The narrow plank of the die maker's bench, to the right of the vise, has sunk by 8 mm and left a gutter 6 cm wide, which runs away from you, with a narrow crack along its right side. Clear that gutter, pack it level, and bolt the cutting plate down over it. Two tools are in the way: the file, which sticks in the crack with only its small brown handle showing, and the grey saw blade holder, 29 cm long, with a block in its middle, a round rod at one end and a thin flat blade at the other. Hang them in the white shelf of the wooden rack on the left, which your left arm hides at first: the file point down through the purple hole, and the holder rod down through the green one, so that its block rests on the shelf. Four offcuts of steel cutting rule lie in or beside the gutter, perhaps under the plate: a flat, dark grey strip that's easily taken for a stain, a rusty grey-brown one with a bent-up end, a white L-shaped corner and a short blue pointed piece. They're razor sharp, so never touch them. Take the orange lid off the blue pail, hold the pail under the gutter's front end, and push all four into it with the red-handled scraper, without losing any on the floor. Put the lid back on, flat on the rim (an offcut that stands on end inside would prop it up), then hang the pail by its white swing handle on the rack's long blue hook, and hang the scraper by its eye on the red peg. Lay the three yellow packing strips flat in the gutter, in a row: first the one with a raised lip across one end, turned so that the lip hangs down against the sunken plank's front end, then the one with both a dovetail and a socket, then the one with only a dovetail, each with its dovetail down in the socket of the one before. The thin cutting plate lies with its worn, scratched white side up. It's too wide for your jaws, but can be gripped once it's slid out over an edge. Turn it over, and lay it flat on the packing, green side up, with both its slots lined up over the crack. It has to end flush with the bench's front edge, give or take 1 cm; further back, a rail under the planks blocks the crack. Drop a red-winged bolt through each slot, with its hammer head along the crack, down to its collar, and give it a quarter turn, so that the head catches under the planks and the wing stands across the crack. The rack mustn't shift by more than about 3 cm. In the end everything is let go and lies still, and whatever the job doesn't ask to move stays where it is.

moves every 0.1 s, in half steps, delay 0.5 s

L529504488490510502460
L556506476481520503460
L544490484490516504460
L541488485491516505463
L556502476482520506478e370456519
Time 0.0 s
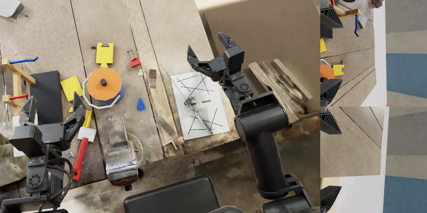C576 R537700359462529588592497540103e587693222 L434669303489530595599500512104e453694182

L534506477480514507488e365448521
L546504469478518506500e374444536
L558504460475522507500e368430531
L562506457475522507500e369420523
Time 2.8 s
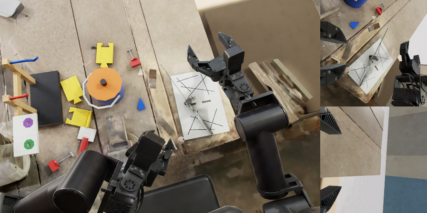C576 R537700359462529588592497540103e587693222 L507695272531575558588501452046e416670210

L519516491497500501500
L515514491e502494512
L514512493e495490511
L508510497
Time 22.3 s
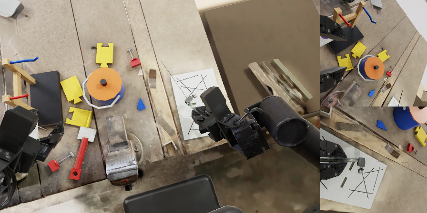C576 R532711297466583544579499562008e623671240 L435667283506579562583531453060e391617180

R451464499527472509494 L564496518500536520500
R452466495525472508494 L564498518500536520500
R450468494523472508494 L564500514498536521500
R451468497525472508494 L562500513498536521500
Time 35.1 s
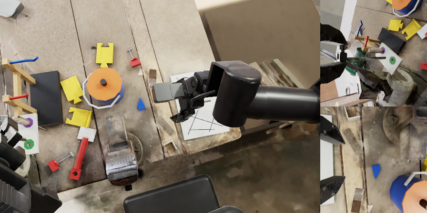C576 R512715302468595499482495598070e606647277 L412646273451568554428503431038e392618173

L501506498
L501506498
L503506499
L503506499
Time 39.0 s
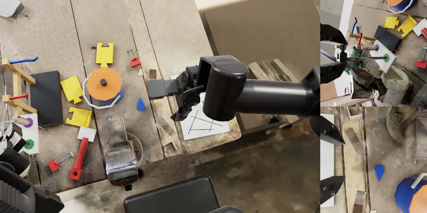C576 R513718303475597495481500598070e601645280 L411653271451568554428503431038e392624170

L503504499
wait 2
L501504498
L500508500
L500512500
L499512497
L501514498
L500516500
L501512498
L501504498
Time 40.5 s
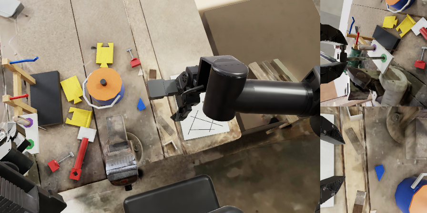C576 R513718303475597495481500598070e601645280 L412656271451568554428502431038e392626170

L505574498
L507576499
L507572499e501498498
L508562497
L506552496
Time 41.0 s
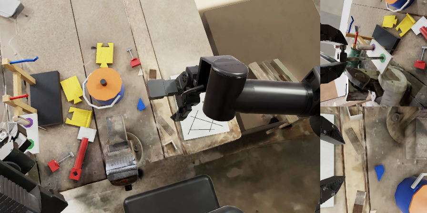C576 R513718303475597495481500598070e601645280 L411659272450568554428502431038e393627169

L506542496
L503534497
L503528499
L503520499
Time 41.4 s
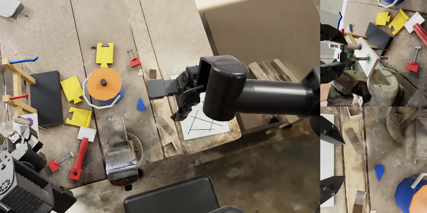C576 R513718303475597495481500598070e601645280 L411672272450568554428503431038e393629168

L503516499
L501516498
L500518500
L500518500
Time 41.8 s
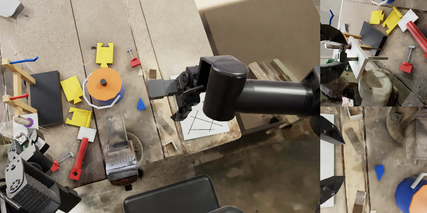C576 R513718303475597495481500598070e601645280 L412680272451568554428503431038e393628168

L500514500
L500508500499500502518
L500502500499500502518
L500502500500500500515
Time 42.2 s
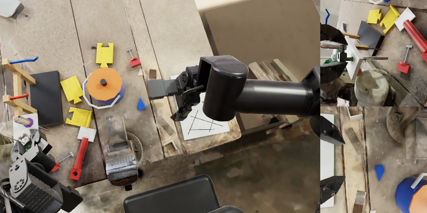C576 R513718303475597495481500598070e601645280 L412683272451568554428502431038e393628169

L498502499500500500507
hold
hold
hold
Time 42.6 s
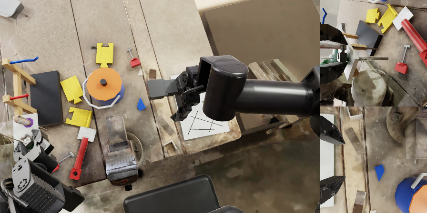C576 R513718303475597495481500598070e601645280 L413684272450568554428502431043e393628170

hold
hold
hold
hold
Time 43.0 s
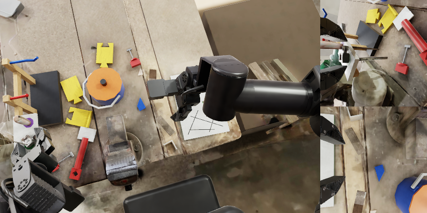C576 R513718303475597495481500598070e601645280 L412684272450568554428502431054e393627170

hold
R500506500
R501512498
R501514498
R501516498
R501516498
R501514498
R501514498
R501516498
R501514498
R501512498
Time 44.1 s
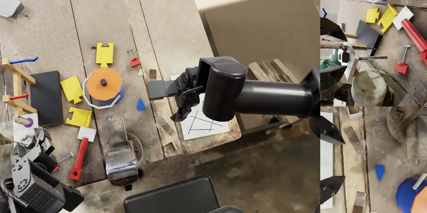C576 R513720303475597495481500598070e601646279 L412685272450568554428502431054e393628169

R502512501
R503514499
R503514499
R500514500
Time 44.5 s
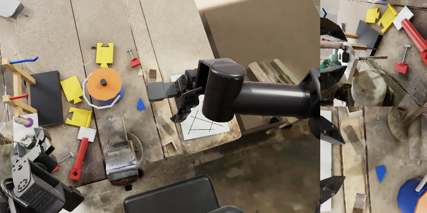C576 R513722302475597495481501598070e601647279 L412685272450568554428502431054e393628169

R500514500
R500500500
R500500500
hold
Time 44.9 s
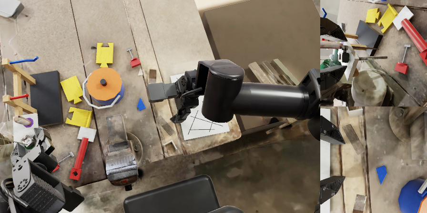C576 R513724302475597494481501598070e601648279 L412685272450568554428502431054e393628169

hold
hold
R503500497
R506498496
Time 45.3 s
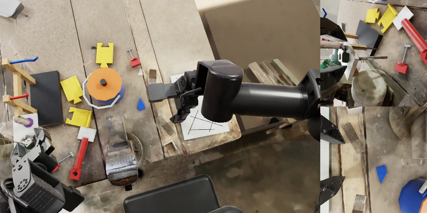C576 R512725303475597495481500598071e601648279 L412685272450568554428502431054e393628169

R530498502
R556500511
R564502514
R555502513
R544500510
R526500506
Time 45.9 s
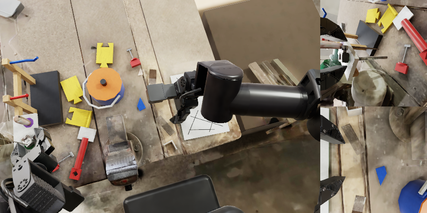C576 R514725302474596494480500598071e603647278 L412685272450568554428502431054e393628169

R522500505
R523500503
R524502506
R520502504
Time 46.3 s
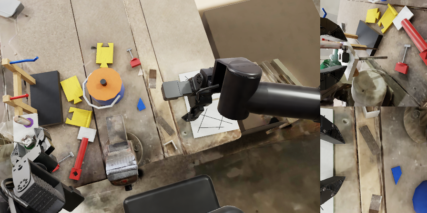C576 R524725305474596494481501598071e611645275 L412685272450568554428502431054e393628169

R518502503
R520500504
R520500504
R516502503
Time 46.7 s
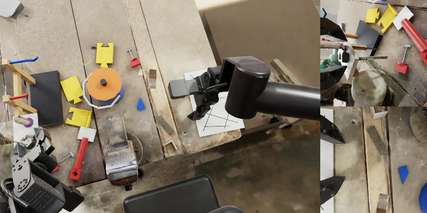C576 R528725305474597494481500598071e614643274 L412685272450568554428502431054e393628169

R510502502
R504502500
R504502500
hold
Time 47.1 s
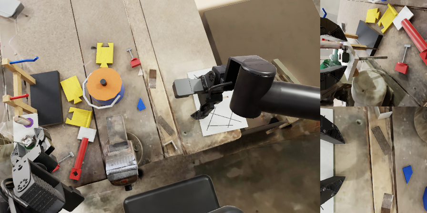C576 R531725306474596494481501598071e616642273 L412685272450568554428502431054e393628169

hold
hold
hold
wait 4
R492470499 L517478481
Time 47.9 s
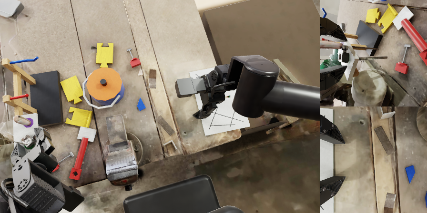C576 R532725306474597495481500598071e617642272 L412685272450568554428502431054e393628169

R484440497 L534456465
R460438507503502503469 L543450464499506497488
R445452512504506506469 L540460467494510498488
R433466511501510507477 L525478478494510498490
R427470513501512507492 L515494489494512498500
R423472513501510507500 L510502491493510497500
R424474511500510506500 L511506489491512496500e502496490
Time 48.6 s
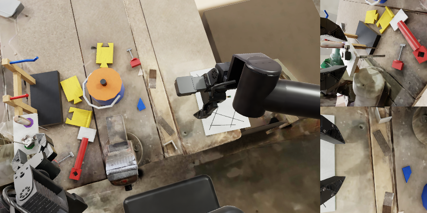C576 R531719306475597494482501598068e616641274 L417681267451569553427500432053e394630167

R424474511500512506500 L514512487488516497500
R424472511501512507500 L514520482484518497500
R424474509500512506500 L513522486484518496500
R424474509500512506500 L509520489486516496500
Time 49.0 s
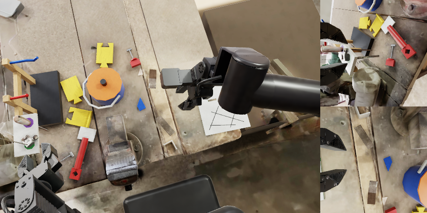C576 R518712308471596498489499599042e607642278 L422678262457574552422498438043e395633163

R424474509500512506500 L509522489486516496500
R425474507500512506500 L511522489484518496500
R426472510500512506500 L508524491484518497500
R429464520501512507500 L508524492486518498500
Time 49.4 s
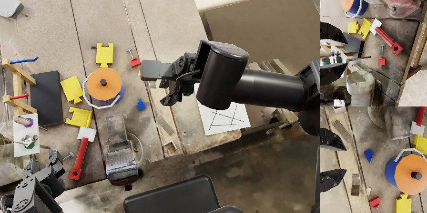C576 R504707311468595501499498600042e594645282 L426682259466580549414494449043e395632162

R427468519501512507500 L510526491484518496500
R427470515500512504500 L509528489484518496500
R427470513500512504500 L507528490484518497500
R427468513501512507500 L509530489484518497500
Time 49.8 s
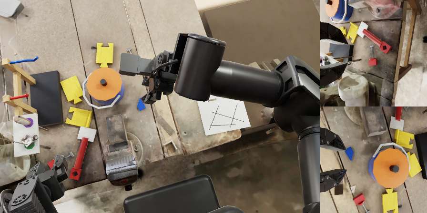C576 R488703313464593504509499600042e579645284 L429688256475587543407492463043e395631163

R426472510500512506500 L508530491484520497500
R427472508500512506500 L508530491482520497500
R454480502500506504500 L508536491480522496500
R482490497e494476504 L509544489478526495500
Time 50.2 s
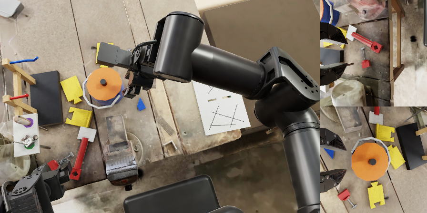C576 R474698316462592508518499598042e566640285 L431693254483592536403492477043e393627168

R496496500e507474509 L505542487477526497500
R506496511 L504536491479522498500
R502498505 L502528494484516497500
L500516496491510501500e502500527
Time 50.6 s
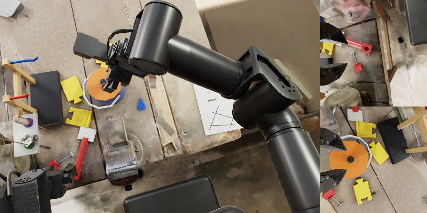C576 R462693318459591511525499597042e556637285 L433700252492596526400493493043e391621176

Re508474508 L502514496493508501500e500506522
R498496499e509468508 L506518496493508497500
R507496514 L504518495492510499500
R501496507 L503512499492510499500
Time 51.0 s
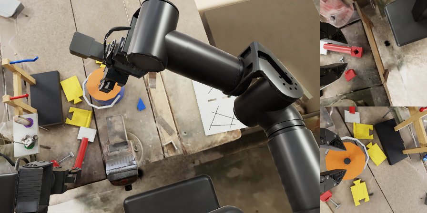C576 R462693318459591511525500597042e556634285 L435707250498599513400497509043e391615186

L503512499492510499500
Re507474505 L502512501494508500500
Re508468506 L502508501496506498500
R506498511
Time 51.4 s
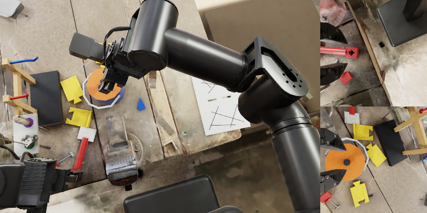C576 R462693318459591511525500597042e557631286 L435711249499600508401498515043e391615192

R504498506
hold
hold
hold
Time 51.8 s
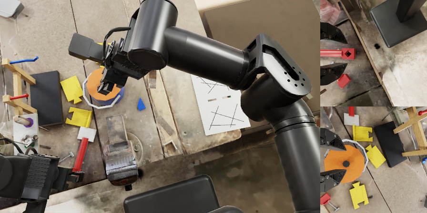C576 R461693317459590510525500597042e558629287 L436713248501600503402500521043e392613196

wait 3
R492516503
R487528505
R487534501
R488528497
R492524499e492488499
R492520499e494486500
